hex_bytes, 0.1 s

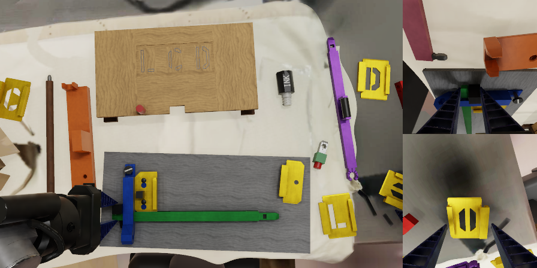R 436 724 -53, 3 100 6, -40 7 -91, 76. L -160 743 -88, 30 95 0, -1 0 100, 33. Camera 749, 3 100 10, 100 -3 0

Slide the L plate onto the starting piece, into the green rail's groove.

7FC80976F800800800453800800800800800800FFF
